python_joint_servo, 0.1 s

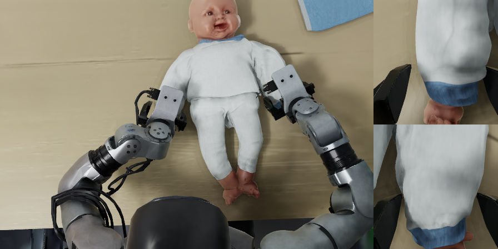R joints -44 -58 31 3 54 55 6, 329 -220 29, 50 13 -85, 43 -89 12, 74. L joints -46 34 -41 -12 -94 54 71, 287 58 26, 54 -8 -84, -31 -94 -12, 71. Camera 149 2 861, 12 1 -99, 0 -100 -1
right.servo_j([-0.765, -1.011, 0.540, 0.048, 0.937, 0.956, 0.106])
right.gripper.move(0.074)
left.servo_j([-0.809, 0.594, -0.722, -0.218, -1.644, 0.943, 1.231])
left.gripper.move(0.071)

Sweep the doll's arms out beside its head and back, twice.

right.servo_j([-0.855, -0.938, 0.602, 0.107, 0.878, 1.021, 0.031])
left.servo_j([-0.962, 0.505, -0.768, 0.012, -1.718, 1.029, 1.306])
